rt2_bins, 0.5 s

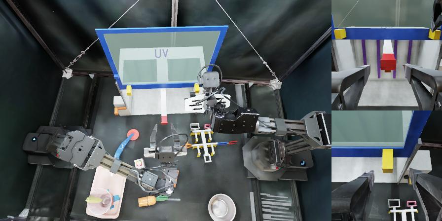R 172 -117 333, 78 12 -61, 15 -99 0, 46. L 46 12 282, 100 10 1, 10 -100 1, 49. Camera -192 -4 1000, 39 2 -92, 6 -100 1

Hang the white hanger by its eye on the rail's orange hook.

0 124 127 131 128 128 128 62 117 127 128 128 128 128 52
